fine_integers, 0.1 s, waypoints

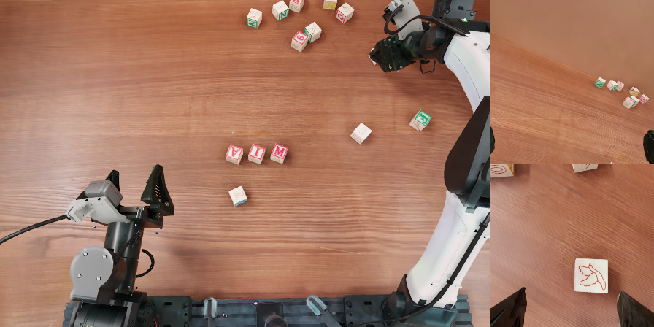R 555 -278 77, 52 25 -82, 45 -89 1, 60. L 240 227 177, 99 -7 -9, -3 -92 39, 91. Camera 64 30 783, 30 1 -95, -1 -100 -2
55488,-27819,7706,-27972,-6708,-8854,5970,24015,22743,17661,20794,3436,18788,9100

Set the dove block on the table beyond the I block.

55745,-28387,7024,-28019,-6567,-8736,6044,24013,22737,17705,20780,3428,18800,9100
